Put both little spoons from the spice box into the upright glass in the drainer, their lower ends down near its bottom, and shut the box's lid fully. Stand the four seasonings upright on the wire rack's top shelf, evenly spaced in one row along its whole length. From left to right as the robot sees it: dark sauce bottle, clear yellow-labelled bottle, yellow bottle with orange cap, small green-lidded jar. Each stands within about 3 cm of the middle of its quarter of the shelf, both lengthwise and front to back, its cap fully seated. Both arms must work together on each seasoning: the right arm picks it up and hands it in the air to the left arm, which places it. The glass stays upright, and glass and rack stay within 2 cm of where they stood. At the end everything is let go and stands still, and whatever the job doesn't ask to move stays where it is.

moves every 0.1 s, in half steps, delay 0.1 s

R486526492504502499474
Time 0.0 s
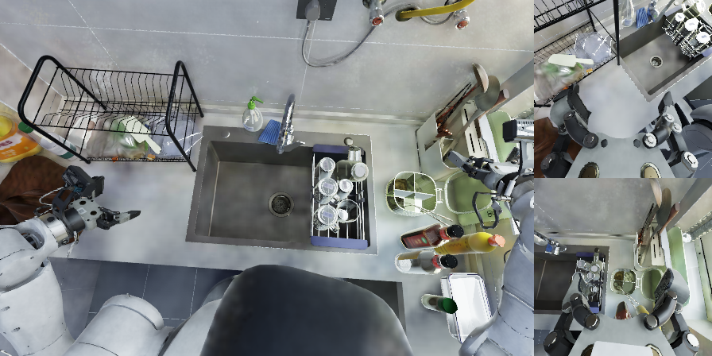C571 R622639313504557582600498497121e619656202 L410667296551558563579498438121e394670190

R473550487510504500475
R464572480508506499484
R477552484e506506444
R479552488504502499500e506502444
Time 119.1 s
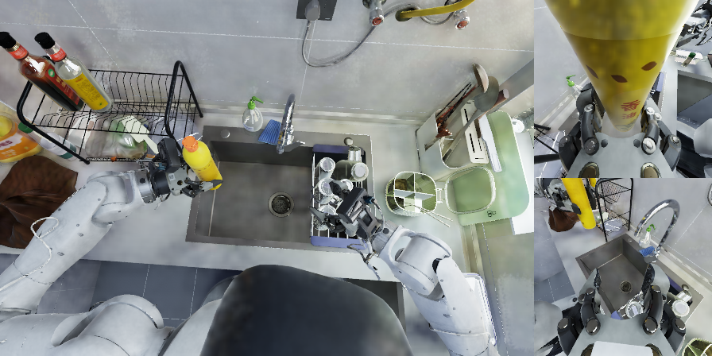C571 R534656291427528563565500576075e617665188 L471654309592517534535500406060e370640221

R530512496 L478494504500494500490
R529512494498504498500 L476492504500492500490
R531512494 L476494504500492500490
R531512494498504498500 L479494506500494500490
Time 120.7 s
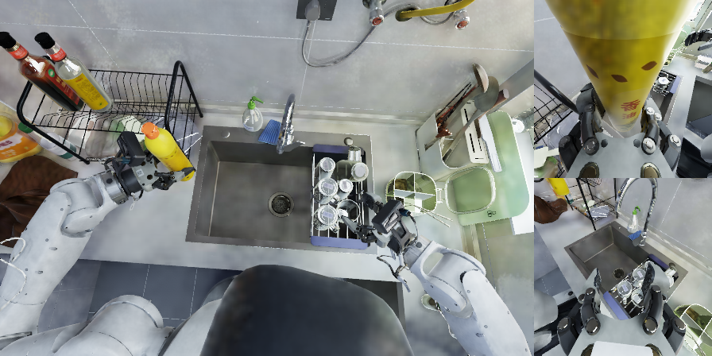C571 R555663287435533568573500569075e624643170 L452649315583517553553500415059e372645208

R531514490497504496500 L478494510500490500490
R530518488495504495500e505360505 L479494508500492500490
R532524488493504493500 L479494508500492500490
R535518489495506493500 L479492510500492500490
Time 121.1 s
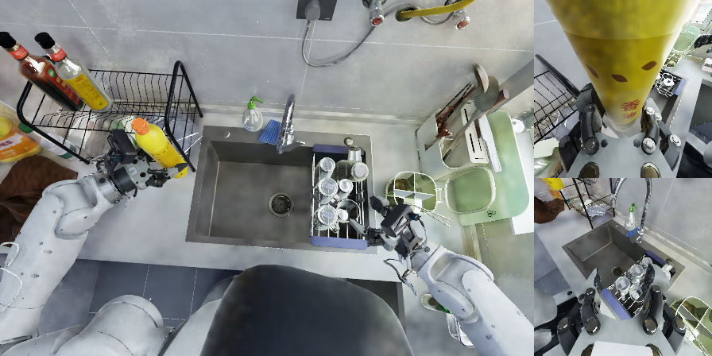C571 R560665285437533570574501567075e626623169 L448648317580517558559500419059e373646206

R533510490497506494500 L479492510498492500490
R531510490497506496500 L478494510498490500490
R527510491 L478494510500490500490
R526508489498504498500 L481494510500492500490
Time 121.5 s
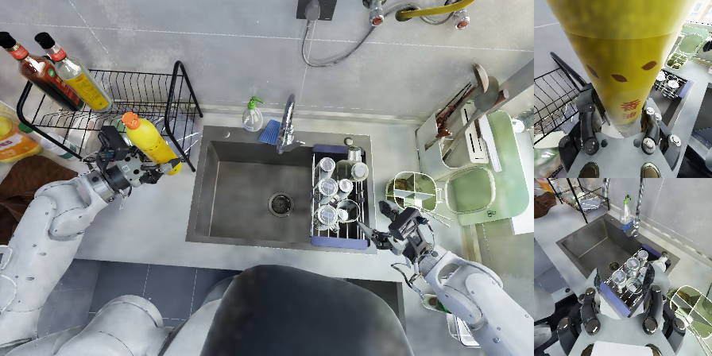C571 R566667283440536572577501564075e624612168 L444646319576517563564500423059e373646204

R531508490497506496500 L483494509500492500490
R530508488497506496500 L481494510500492502490
R528506487498506498500 L481494510500492502490
R528508487498506498500 L482492512500492500490
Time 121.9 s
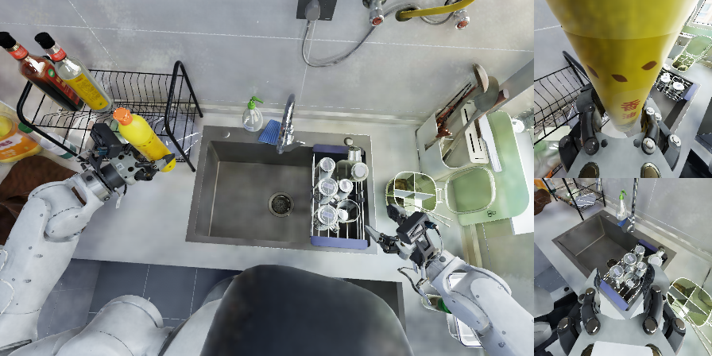C571 R572668281443538573579500561075e622606167 L440645321572517567568501427059e373646203

R528508487 L482492512500490500490
R528508487498504498500 L480494512500490500490
R529506491497506496500 L483494509500492500490
R524506489498506498500 L487494508500494500490
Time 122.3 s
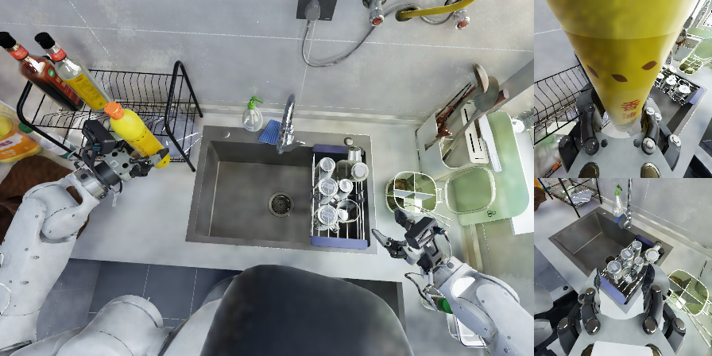C571 R577670278446539574581501559075e620602166 L436643323568517572573500431059e374646203

R522504490500506498500 L487494508500494500490
R520504488 L487494508500494500490
R517504491498504498500 L489494508500494500490
R515504491 L490496510
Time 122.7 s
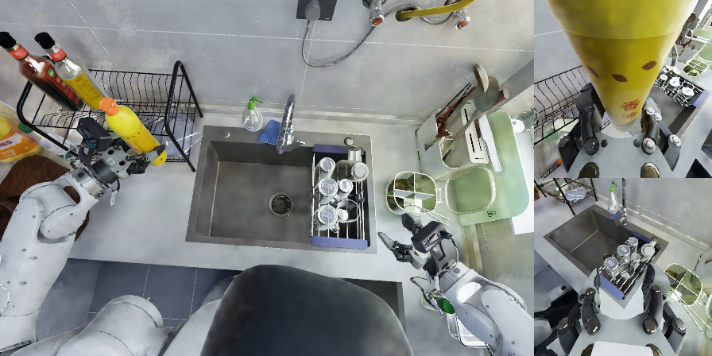C571 R581671276449540576583500556075e618598165 L434642325565517574575500434059e374646203

R513502492500504498500 L491496508500496500490
R513502492 L489496508500494500490e503512504
R511504494498502500500e496500491 L487496508e505512503
R511504494 L493496507500496500490
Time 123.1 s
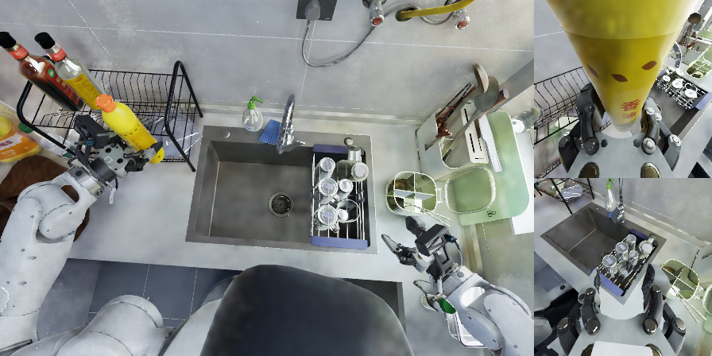C571 R583671275451541577584500554075e617597164 L433642326563517576577500437059e374647203

R509500496500504500500 L493500505
R509500496 L493500505
R507502495 L493498505500496502490
R509502494500502498500 L491498508
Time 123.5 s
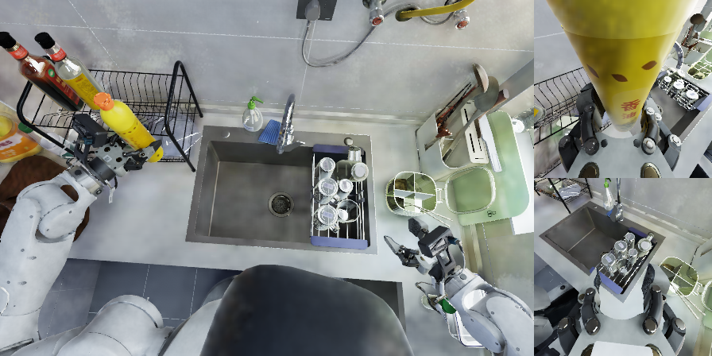C571 R585672274452541577585501553075e617596163 L432641327561517577578500438059e374648203

R509502496 L491498506
R509502496 L493498505500498500490
R509502494498502500500 L491498508
R511502494 L489498508500496500490
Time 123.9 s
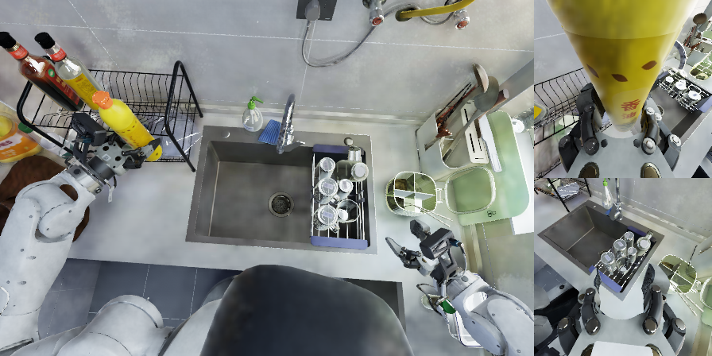C571 R586672273453542578586500552075e616596163 L431641328560517578579501439059e374648203

R509500496500502498500 L487498508500494500490
R509502496 L489498506
R506500499 L493498503
L494498503
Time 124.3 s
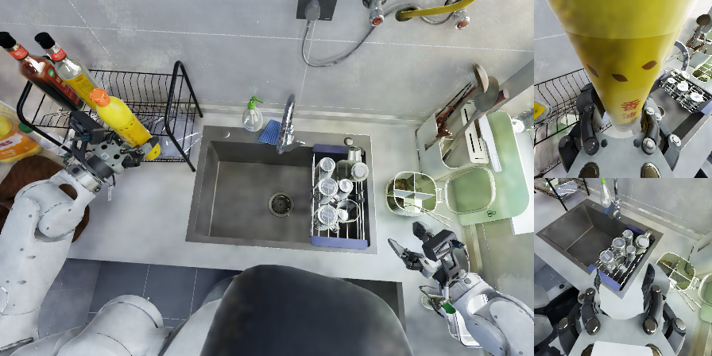C571 R588672272454542578586500551075e615595162 L430641329558517579580500441059e374648204

L494500503
L494500503
L494500503
L496500503
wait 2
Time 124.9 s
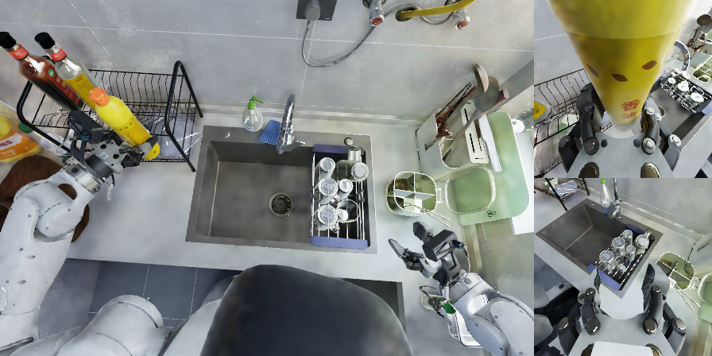C571 R588672272454542578586500551075e615594162 L430640329558517579581501441059e374648204

hold
R511502492498504500500 L493498507500496500490
R519506484498506500500 L486496513500492500490
R523508479498508498500 L485496515500492500490
R521508480498508498500 L487496517500492500490
R521508480498506498500 L487496517500492500490
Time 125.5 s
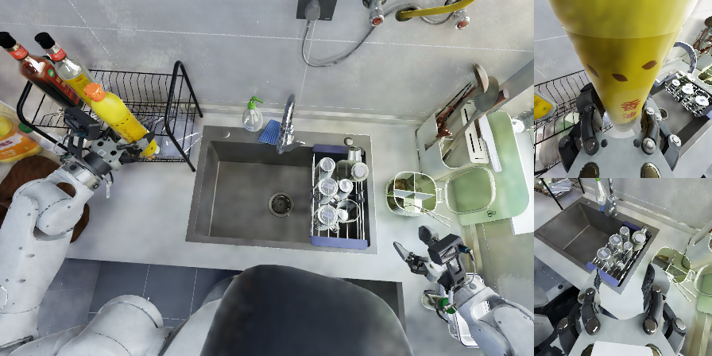C571 R592673269458544579588500547075e613592161 L427640332554517582584500445059e374647205

R523508479498506498500 L487496517500492500490
R523508479498506498500 L487498517500492500490
R521508482498506498500 L488498514500492500490
R519508480498506500500 L488500514500492500490
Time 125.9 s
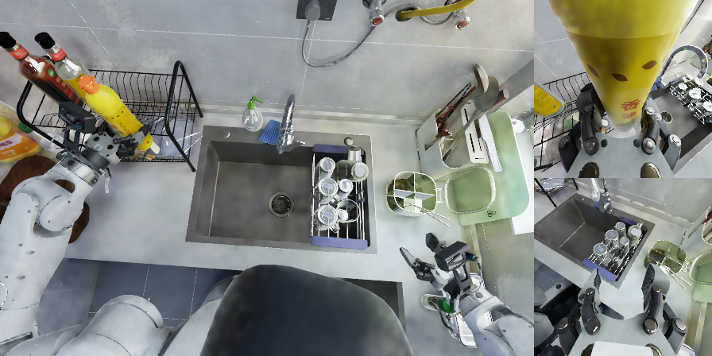C571 R596675266462545581590500543075e611589160 L424639335549517586587501451059e373647206

R518508478498508500500 L489500516500494500490
R520510478496508499500 L487500519500492500490
R518508478496508499500 L486498521500492500490
R518508478498508498500 L489500518500494500490
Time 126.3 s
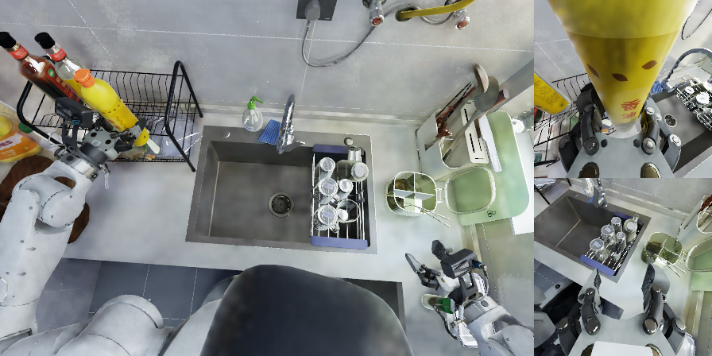C571 R600676262466547582592500538075e609587159 L421639339543518588590501456059e372646208

R518508476498506498500e492496487 L488500521500492500490
R518508476498506500500e492498487 L487500519500492500490
R517506481498508500500 L489498518500492500490
R516508479498508498500 L489500518500492500490
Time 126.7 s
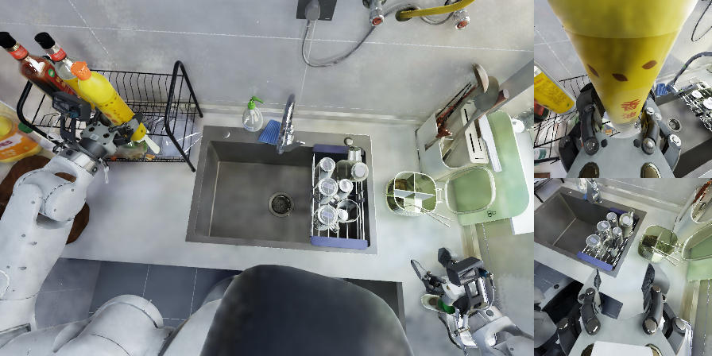C571 R604678257470548582594500534075e607586158 L418638343538518591592501461059e372645211

R516510477498506498500 L490502520500494500490
R516512475498506500500 L488504521500492500490
R516510475498508500500 L488504523500492500490
R518510476498508498500 L492502520502492500490
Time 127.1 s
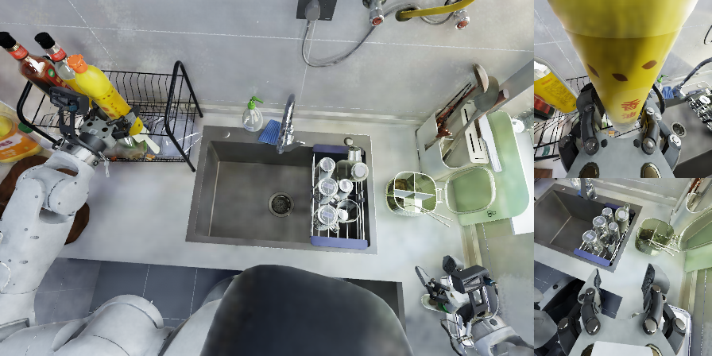C571 R607679253474549583596501529075e606585157 L415639347532518593594501467059e371644214

R516510477498508498500 L488502521502492500490e499502516
R516510475498508500500 L488504521500494500490
R514510477498508500500 L488504521500492500490
R514510477498508498500 L490506520500492500490
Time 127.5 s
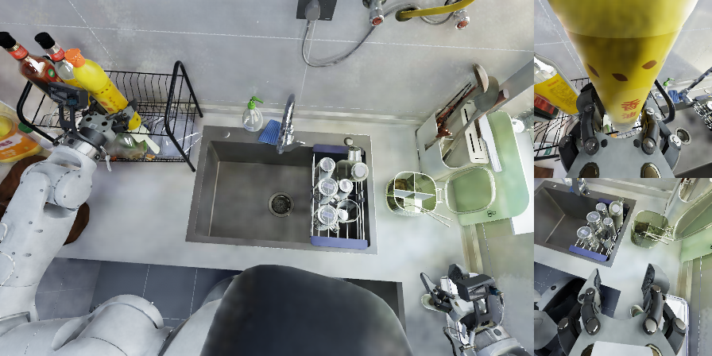C571 R611681248479550584597500524075e604583156 L412639351527517595596501473059e371644217

R512510475498508498500 L492506520500494500490
R511512473498508500500 L490508522500492500490
R511512473498508500500 L490508522500492500490
R512514475496508501500 L492508520500494502490
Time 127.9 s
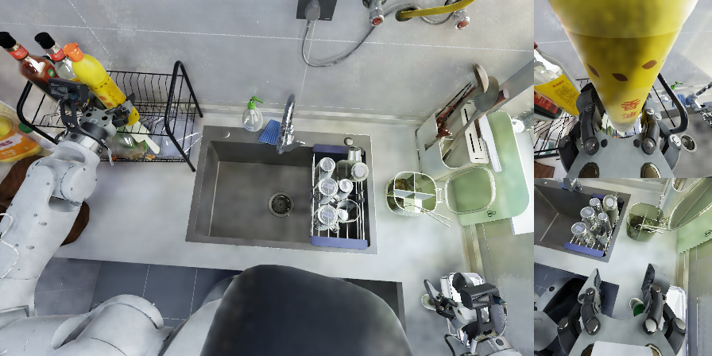C571 R614683244484552584598500518075e603582156 L409640355521517596598501479059e370642220

R512512475496508501500 L490508520500492500490
R512512475498508498500e494502489 L488508523500492500490
R512512475498506498500e496502489 L492508520500494500490
R508512476498506500500 L491510518500492500490
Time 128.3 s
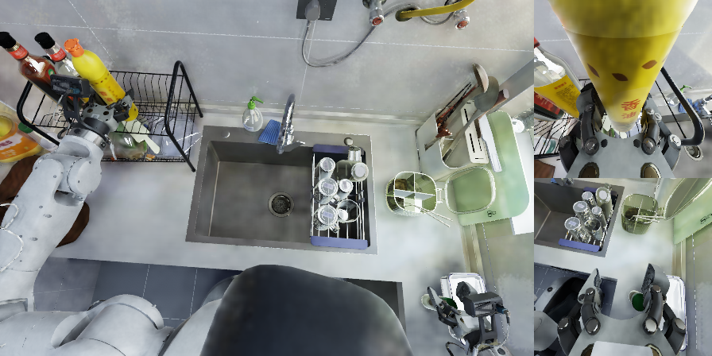C571 R616685239489553584599500513075e602582155 L407642359516518597599501484059e370640224

R510512476498508500500 L493512518500492500490
R511514473498510500500 L493512518500492500490
R509514474498508500500 L491512518500492500490
R507514474498508500500 L491512518500494502490
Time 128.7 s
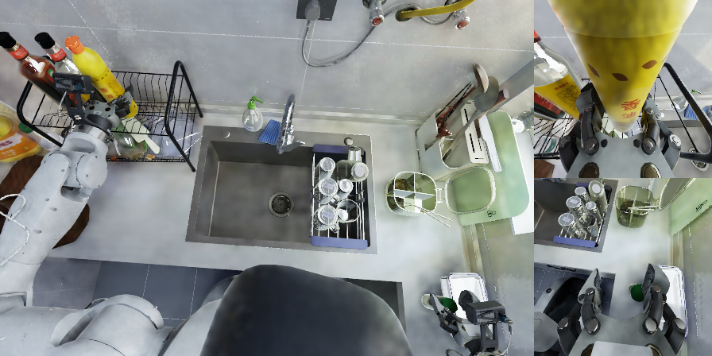C571 R619688234494554584600500507075e602582154 L405644363509518598600501491059e370637227

R509514474498508500500 L491512518500492502490
R509516474498508500500 L491512518500492500490
R510514476498508500500 L495512515500494500490
R508516476498510500500 L494514513500492500490
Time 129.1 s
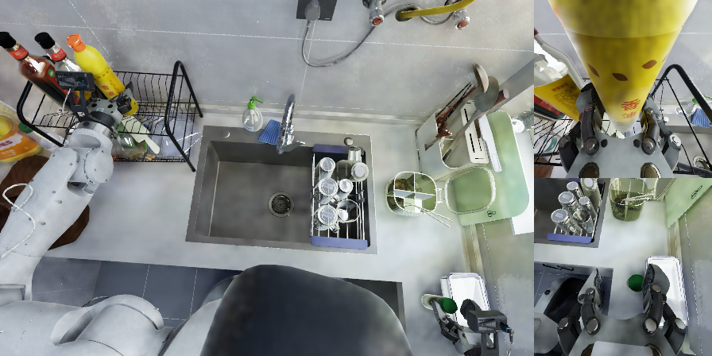C571 R621690229499555583600500502075e601582154 L403646367504518598600501496059e370635231

R506518477498510500500 L496516511500492500490
R503518475498510500500 L498518511500494502490
R502518477498508500500 L496516509500492502490
R502518479498508502500 L498516509500492500490
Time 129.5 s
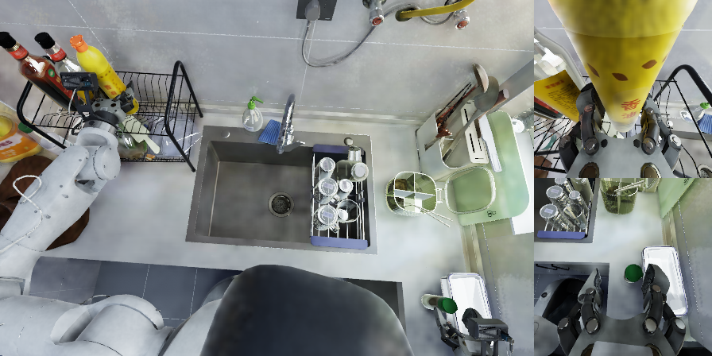C571 R623693224505557582600499495075e602583153 L401649369498517598600501502059e370632234

R503516481498508502500 L500512508500494500490
R503514483500508500500 L497512507
R501512486500506500500 L497510507500496502490
R500512488498506502500 L497510505500494500490
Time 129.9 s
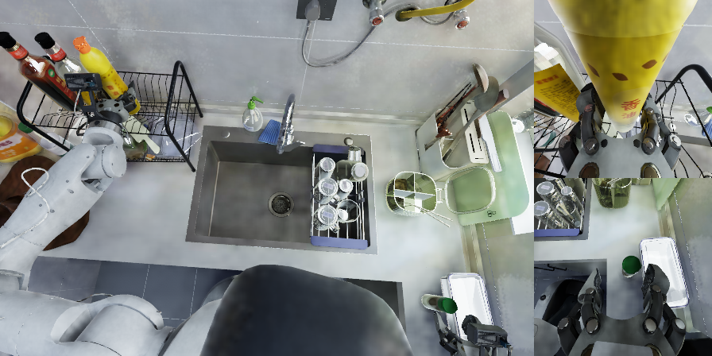C571 R624696221509557582599500489075e603584153 L400652370493518598600501507059e370629237

R502510489 L501508504
R500510490500506500500 L500508502
R500510490500506500500 L498508502
R497510493500506502500 L500508500
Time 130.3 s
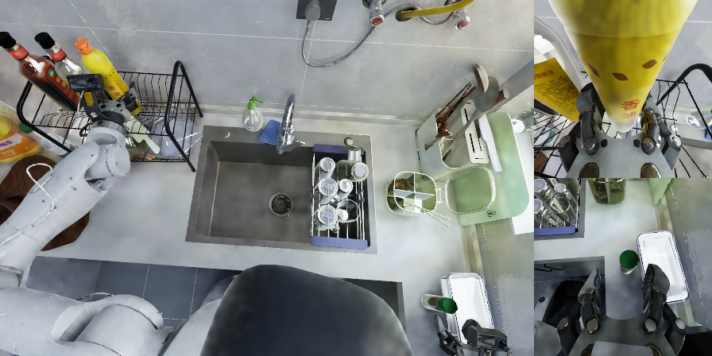C571 R625698218512558581599499485075e603584153 L400653371491518598600501509059e371628239

R499508494500506502500 L500510500
R497508496500506502500 L500510500
R497508496500506500500 L500510500
R497508494500506500500 L502510500
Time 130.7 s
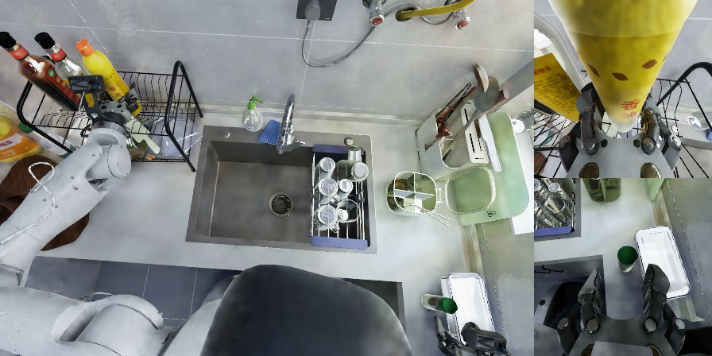C571 R625699217516558580598500481075e604585153 L400654371491517598600501509059e371627239

R497508494500506502500 L502510500
R497508494 L502510498
R497508496502504502500 L500510498
R499508494502506500500 L500512500
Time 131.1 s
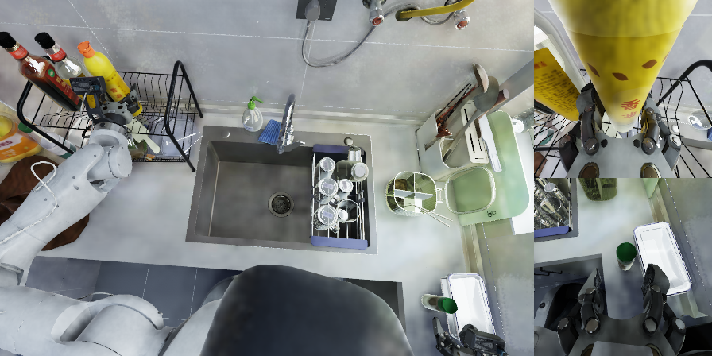C571 R625700216518558580597500477075e604586152 L400656371491517598600501509059e371627240

R499510494500506500500 L502514500
R497510494500506502500 L502514498
R495506497 L500514498
R496504499 L500514498
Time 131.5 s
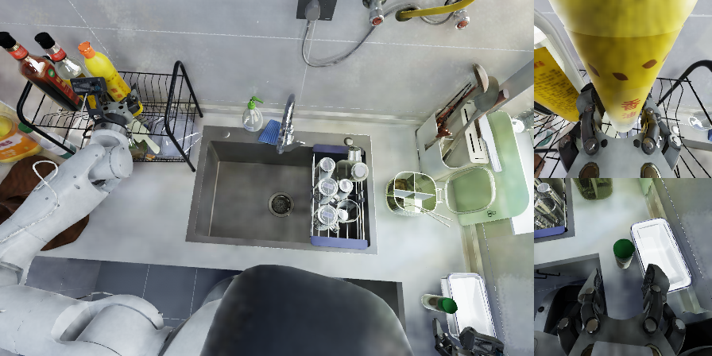C571 R626702214522557579596500473075e605587152 L400656371491516598600501509059e371627240

L500514498
L499514496
L499514496
L499512496
